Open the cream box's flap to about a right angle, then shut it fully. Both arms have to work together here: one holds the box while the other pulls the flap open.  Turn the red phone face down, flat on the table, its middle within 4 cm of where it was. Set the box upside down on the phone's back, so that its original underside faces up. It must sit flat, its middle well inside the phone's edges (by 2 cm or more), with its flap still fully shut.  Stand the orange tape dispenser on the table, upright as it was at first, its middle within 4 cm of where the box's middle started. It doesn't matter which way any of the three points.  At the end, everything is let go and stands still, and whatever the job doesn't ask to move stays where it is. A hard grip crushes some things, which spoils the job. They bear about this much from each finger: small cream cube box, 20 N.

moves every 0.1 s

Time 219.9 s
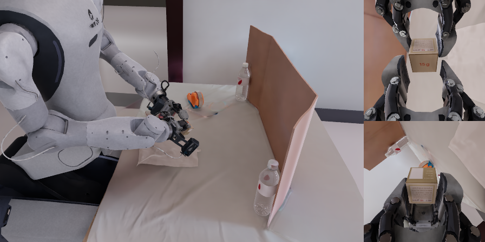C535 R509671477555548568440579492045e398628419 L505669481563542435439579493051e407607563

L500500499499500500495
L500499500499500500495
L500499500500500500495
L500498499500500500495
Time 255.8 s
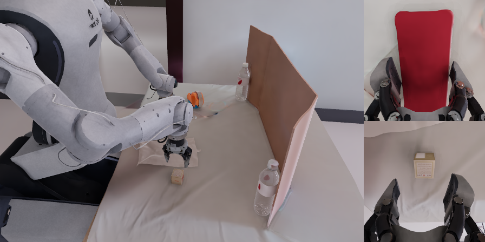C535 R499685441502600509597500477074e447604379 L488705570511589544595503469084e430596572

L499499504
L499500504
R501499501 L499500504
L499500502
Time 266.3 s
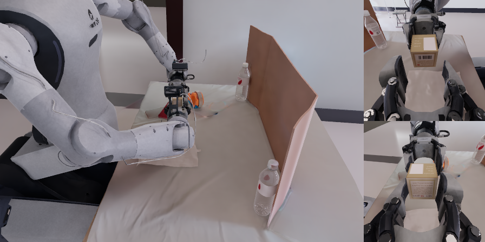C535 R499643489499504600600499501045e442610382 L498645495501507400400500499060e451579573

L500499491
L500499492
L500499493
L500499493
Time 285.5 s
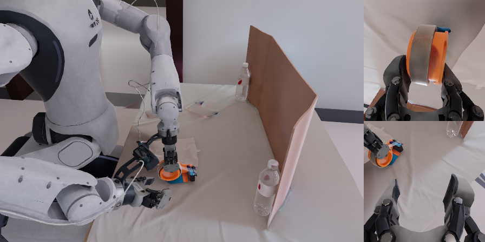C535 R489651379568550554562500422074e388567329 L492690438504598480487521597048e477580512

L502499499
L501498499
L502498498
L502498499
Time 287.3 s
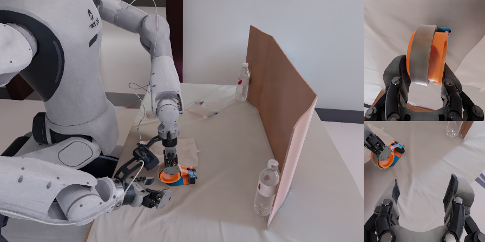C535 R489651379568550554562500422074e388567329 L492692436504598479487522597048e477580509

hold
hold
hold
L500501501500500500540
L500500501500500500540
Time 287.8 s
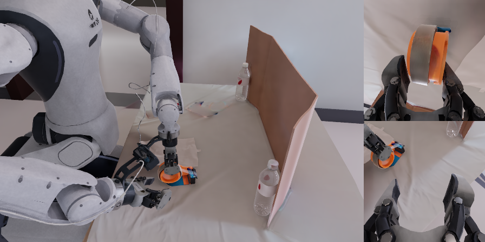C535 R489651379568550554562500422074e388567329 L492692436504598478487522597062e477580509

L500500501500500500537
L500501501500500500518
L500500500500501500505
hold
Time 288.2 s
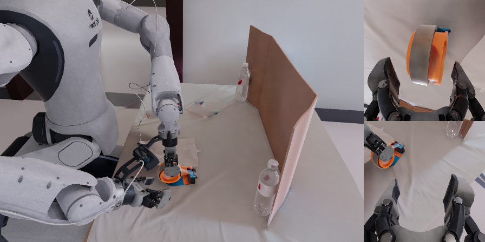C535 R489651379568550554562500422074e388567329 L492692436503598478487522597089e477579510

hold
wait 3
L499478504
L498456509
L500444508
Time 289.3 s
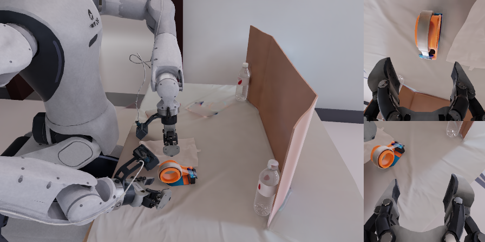C535 R489651379568550554562500422074e388567329 L492670440503598478487522597089e482565520

hold
hold
hold
hold
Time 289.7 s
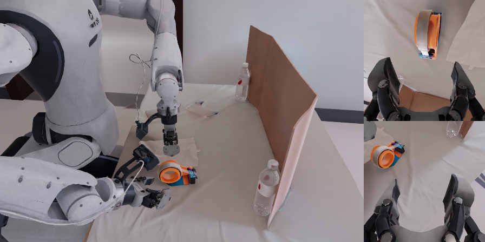C535 R489651379568550554562500422074e388567329 L492670441504598478488522597089e482565520

hold
hold
hold
hold
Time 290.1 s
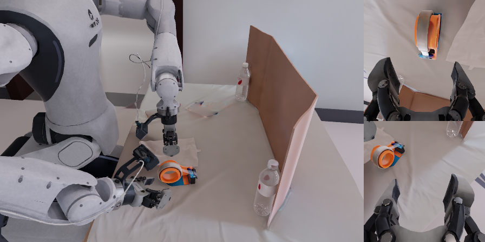C535 R489651379568550554562500422074e388567329 L492670441503598478488522597089e482565519

hold
hold
hold
hold
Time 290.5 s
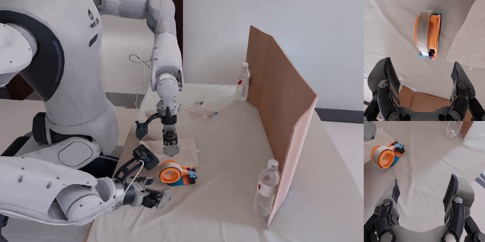C535 R489651379568550554562500422074e388567329 L492670441503598478488522597089e482565519

done
